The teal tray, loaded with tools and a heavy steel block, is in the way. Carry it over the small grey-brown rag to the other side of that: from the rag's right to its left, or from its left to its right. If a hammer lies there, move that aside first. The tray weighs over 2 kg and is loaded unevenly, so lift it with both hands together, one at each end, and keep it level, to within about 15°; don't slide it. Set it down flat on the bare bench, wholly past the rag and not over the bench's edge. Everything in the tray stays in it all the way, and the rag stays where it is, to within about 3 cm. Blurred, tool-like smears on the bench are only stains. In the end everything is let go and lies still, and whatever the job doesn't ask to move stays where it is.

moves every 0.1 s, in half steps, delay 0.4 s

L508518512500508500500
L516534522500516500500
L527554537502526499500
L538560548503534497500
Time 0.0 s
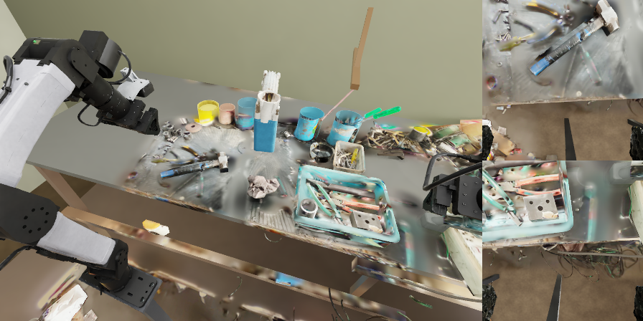C544 R599588313510589545594506467094 L433587375515590540594500465094

L539554552507536496500
L542552555509538495494
L545552557511540494494
L543550553509538495500
L544554555508540493500
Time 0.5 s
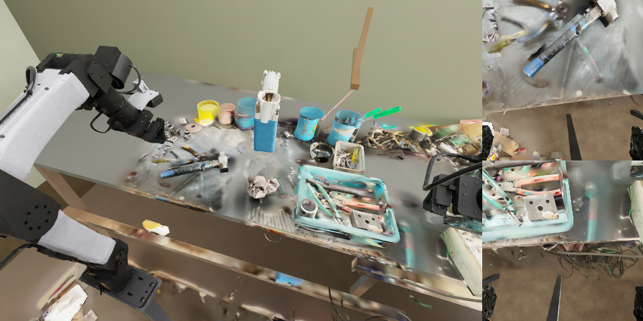C544 R599588313510589545594506467094 L435597379517592535590500456094

L546556554508542493500
L545554550508540493500
L547556550508540493494
L545558552508542493494
L546554548506540494500
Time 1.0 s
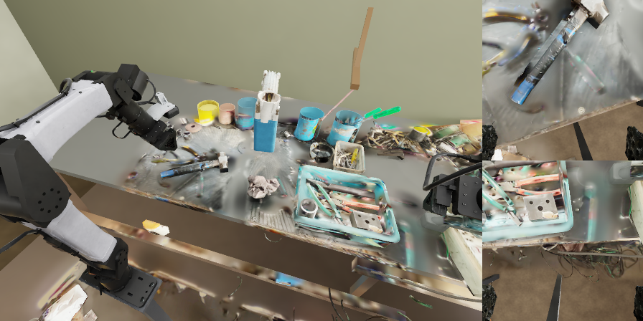C544 R599588313510589545594506467094 L441610388524592531579500439088

L548560547506542492500
L549560545506542492500
L549552545508542491500
L548546543508540491495
L547534543508538491495
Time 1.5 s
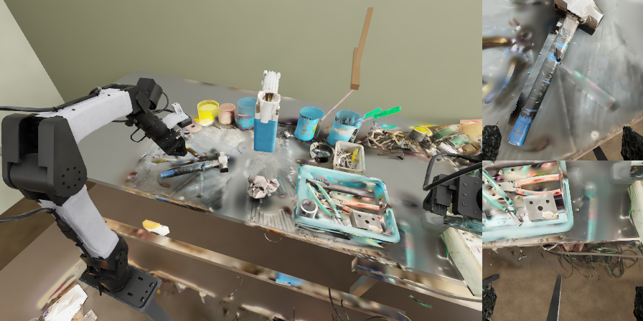C544 R599588313510589545594506467094 L446624398531592525564499424083

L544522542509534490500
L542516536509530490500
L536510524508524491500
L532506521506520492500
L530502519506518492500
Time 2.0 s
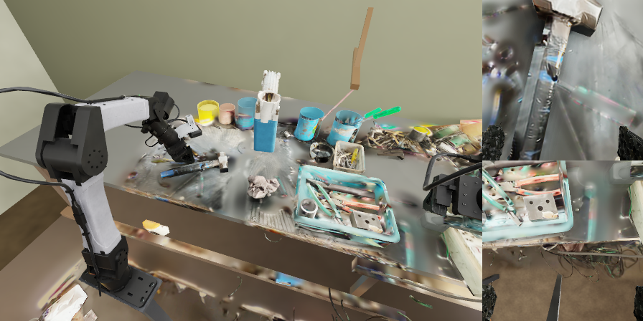C544 R599588313510589545594506467094 L451638405536592517548497412078

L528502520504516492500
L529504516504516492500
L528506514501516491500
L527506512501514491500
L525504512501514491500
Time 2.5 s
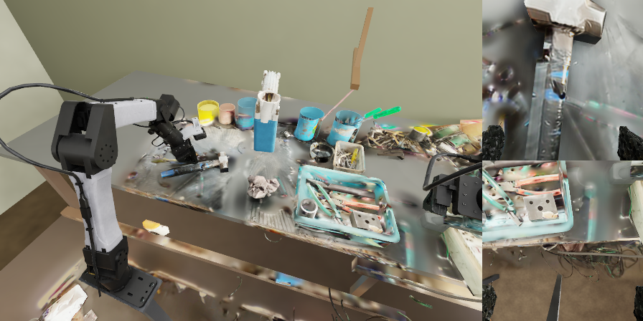C544 R599588313510589545594506467094 L454642409538591515538499408078

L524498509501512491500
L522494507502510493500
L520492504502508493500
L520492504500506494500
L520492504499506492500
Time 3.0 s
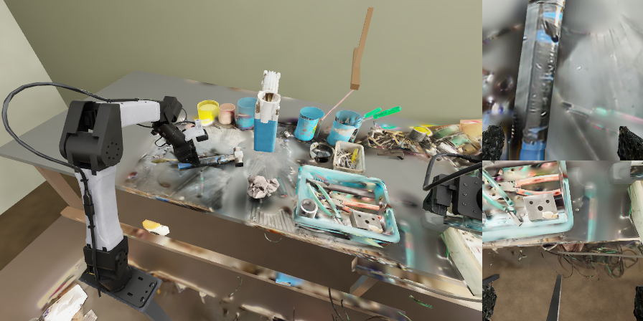C544 R599588313510589545594506467094 L456645411539591513534499406078

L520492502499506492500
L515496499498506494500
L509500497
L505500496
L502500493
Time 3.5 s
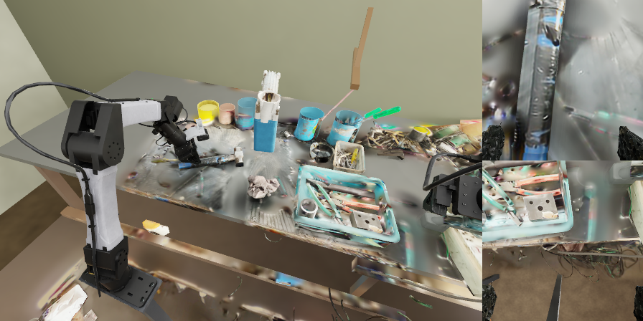C544 R599588313510589545594506467094 L457644412541590514532500405078

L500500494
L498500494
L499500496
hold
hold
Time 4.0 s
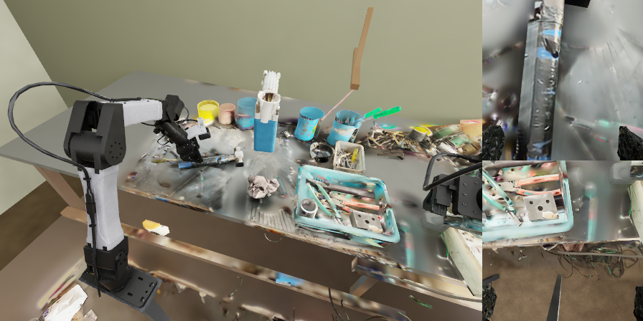C544 R599588313510589545594506467094 L459644413543589513530500405078

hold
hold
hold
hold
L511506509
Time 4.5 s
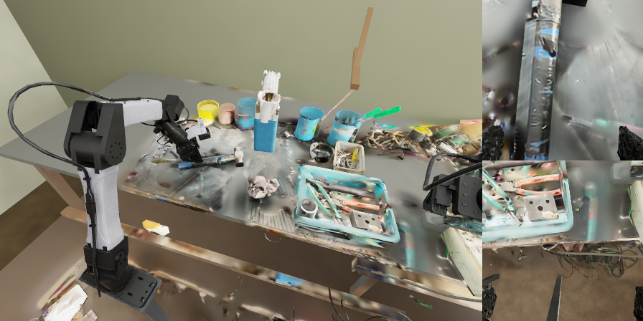C544 R599588313510589545594506467094 L459644412543589512530499405078

L525512519500504500500
L544522529500506500500
L552528535500508500500
L558532535498508501500
L560532539498508501500
L551544533498506501495
L540560524496502501495
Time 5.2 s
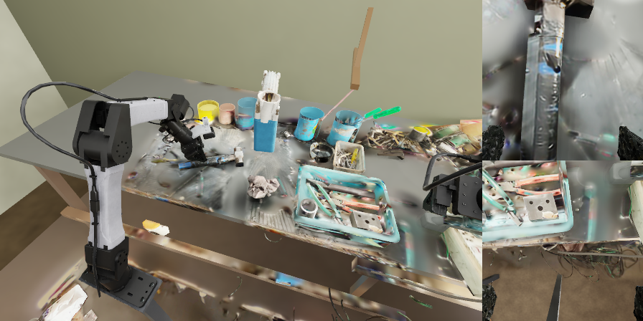C544 R599588313510589545594506467094 L464645416544589512526500403078

L521572512496500501495
L512574511
L507564514
L505560513504494499500
L503556508
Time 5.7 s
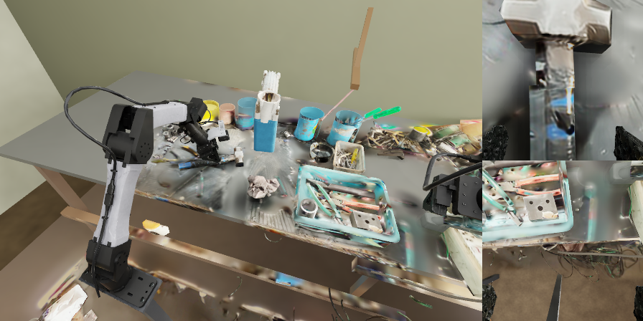C544 R599588313510589545594506467094 L475654421544589507519498402073

L502552506
L500548500499496503491
L496546495495496504491
L493546492495496504495
L492546490495496504500
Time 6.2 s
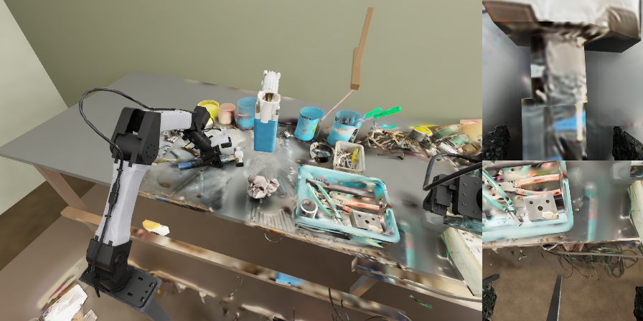C544 R599588313510589545594506467094 L477662423545589508519500402071

L492548490494496506500
L490548491494496506500
L490546491494496506460
L490546491494496506460
L488546489494496506460
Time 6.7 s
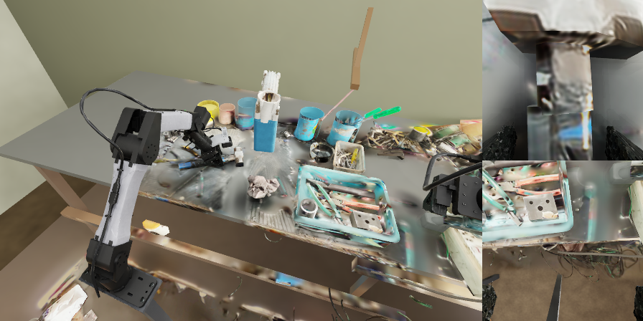C544 R599588313510589545594506467094 L478662424546588509518501402062

L488546489494496508461
L488546489494496508460
L488546489494496508460
L488520489494496508490
L488494489494496508490
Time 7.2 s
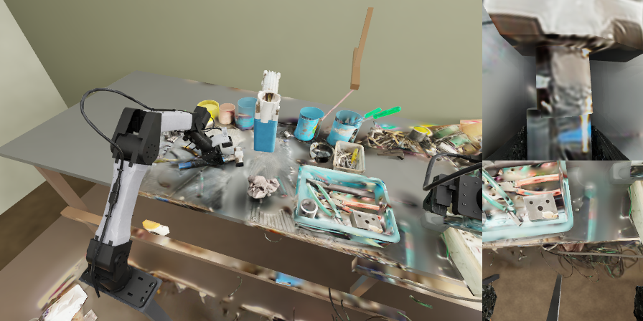C544 R599588313510589545594506467094 L478662424547588509519500402040

L488472489494496508490
L489448493496496508490
L489420493496496508490
L489394491495496504490
L494376494
L501362504504498492490
L510372516511498488490
L517384524518498483490
L519398525519498483490
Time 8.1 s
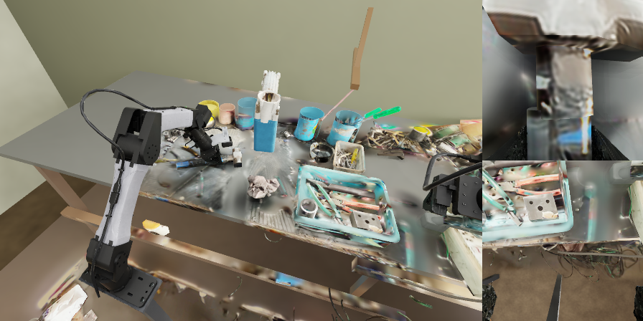C544 R599588313510589545594506467094 L476660422540592504519496402040

L519404525519498483490
L520404527519498483490
L522402526519498481490
L522404526519500481490
L519412523519500483490
